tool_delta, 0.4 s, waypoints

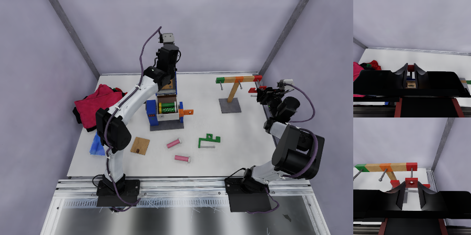R 425 649 545, -7 -1 100, 100 5 7, 34. L -56 547 640, -7 30 95, 100 0 8, 18. Camera 860, -1 86 51, 100 2 0

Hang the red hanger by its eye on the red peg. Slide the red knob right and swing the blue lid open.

R498500512500500500466 L499500498500500500520
